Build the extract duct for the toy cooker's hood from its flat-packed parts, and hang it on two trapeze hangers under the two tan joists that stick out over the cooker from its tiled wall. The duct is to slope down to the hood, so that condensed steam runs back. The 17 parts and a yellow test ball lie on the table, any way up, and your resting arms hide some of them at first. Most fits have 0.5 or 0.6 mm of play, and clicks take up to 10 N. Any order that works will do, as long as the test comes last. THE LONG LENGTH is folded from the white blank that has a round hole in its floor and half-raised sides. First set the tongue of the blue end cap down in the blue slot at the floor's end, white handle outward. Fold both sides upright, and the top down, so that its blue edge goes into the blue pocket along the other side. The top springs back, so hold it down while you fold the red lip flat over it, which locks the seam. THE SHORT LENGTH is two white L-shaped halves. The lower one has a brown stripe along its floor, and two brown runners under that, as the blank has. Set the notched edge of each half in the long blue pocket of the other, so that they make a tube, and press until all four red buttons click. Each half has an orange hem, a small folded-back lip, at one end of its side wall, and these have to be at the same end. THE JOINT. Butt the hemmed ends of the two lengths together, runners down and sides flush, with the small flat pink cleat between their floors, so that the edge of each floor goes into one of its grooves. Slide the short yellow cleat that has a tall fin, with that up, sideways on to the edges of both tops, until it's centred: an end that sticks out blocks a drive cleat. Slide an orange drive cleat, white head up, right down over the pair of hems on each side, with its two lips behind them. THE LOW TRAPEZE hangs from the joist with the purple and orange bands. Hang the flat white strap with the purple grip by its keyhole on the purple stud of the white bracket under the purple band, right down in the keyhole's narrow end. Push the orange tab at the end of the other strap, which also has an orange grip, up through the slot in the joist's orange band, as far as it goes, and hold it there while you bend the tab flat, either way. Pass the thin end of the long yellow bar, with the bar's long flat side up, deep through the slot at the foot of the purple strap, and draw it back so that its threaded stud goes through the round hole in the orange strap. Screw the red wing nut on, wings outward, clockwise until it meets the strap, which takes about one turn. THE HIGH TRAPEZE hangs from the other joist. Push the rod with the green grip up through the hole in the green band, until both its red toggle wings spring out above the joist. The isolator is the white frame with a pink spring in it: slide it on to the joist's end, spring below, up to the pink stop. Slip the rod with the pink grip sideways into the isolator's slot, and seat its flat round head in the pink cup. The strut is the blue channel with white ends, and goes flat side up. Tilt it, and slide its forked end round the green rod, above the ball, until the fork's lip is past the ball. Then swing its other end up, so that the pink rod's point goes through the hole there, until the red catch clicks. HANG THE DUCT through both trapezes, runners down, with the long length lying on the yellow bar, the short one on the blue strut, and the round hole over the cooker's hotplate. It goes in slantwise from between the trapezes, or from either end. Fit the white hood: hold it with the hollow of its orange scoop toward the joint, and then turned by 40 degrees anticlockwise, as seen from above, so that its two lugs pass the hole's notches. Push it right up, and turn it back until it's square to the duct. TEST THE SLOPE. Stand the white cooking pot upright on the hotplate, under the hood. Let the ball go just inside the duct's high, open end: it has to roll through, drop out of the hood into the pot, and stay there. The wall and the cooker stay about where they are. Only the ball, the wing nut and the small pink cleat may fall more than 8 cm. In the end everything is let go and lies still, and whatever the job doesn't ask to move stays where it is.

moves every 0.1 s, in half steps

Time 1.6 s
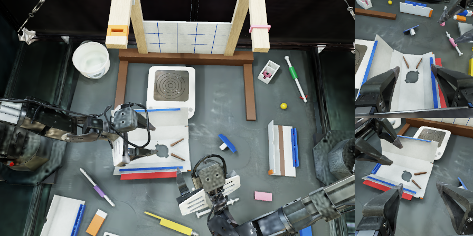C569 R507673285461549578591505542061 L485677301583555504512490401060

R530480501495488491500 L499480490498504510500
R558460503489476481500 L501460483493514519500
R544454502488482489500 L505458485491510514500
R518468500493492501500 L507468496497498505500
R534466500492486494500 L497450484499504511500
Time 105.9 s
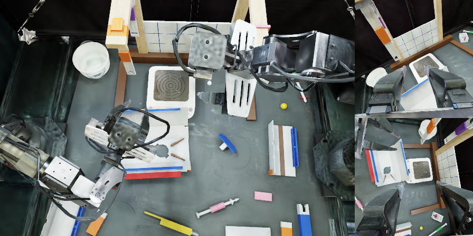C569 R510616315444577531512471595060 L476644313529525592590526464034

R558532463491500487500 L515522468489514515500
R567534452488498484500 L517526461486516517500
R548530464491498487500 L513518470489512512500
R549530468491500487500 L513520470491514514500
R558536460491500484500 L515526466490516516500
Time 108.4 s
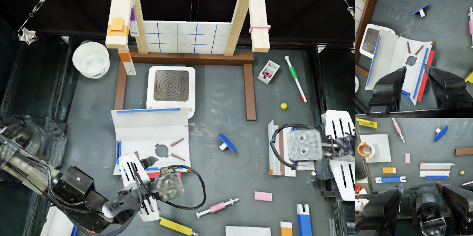C569 R565638275480598500504501600060 L489669281540577551533540414034

R507518502501500492500 L526542445480524526500
R506518500501500492500 L528542441478524527500
R504518502502500493500 L528542441477524528500
R503514500502498493500 L527542439477524528500
R501510502 L527540439475524527500
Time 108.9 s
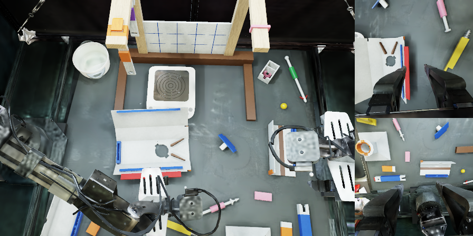C569 R565639275482598500504500600060 L493679268528591532505532405034

R501506502 L527540439475524527500
L530538440477524525500
L530540440477524525500
L523522459482514516500
L519520464483512514500
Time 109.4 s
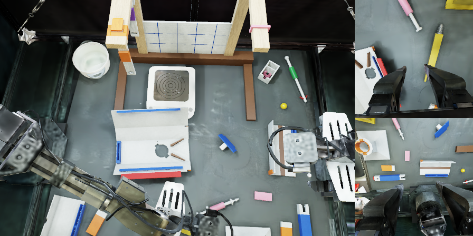C569 R565640275483599501503500600060 L497688257514598515483517403034

L518520463485512516500
L521520463485514516500
L517508474488508508500
L517504477490506506500
L517504480490506506500
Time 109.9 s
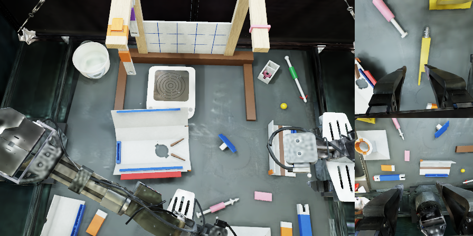C569 R565640275484599501503500600060 L499693251505600508473508404034

L516506478490506506500
L515504481491506505500
L514500483490506504500
L515498484490506504500
L515500484491506502500
